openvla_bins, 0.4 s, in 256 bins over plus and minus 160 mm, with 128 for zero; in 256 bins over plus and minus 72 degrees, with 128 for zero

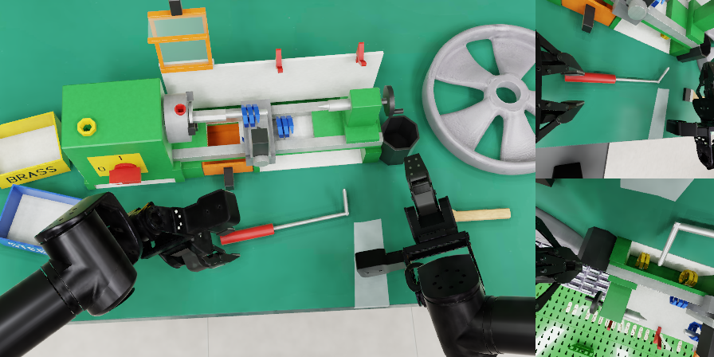R 242 -25 1085, -16 -87 47, -33 -40 -85, 0. L -66 108 1071, 57 16 81, 21 92 -34, 37. Camera 1089, 0 -35 -94

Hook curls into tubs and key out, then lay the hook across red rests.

128 128 128 128 128 128 0 134 133 136 128 127 128 93
